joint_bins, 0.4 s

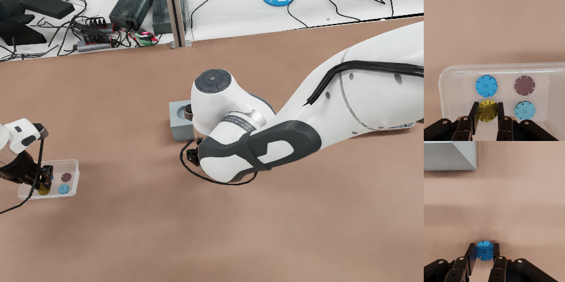R joints 39 38 7 -105 -4 145 47, 448 -53 24, -1 5 -100, 2 -100 -5, 28. L joints -5 16 -7 -142 5 158 -11, 455 425 26, -1 -1 -100, -9 -100 1, 28. Camera 57 -42 799, 52 -2 -85, -11 -99 -4

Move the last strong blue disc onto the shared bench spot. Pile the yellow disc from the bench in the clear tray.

127 128 129 127 127 129 129 83 128 128 128 128 128 128 128 24
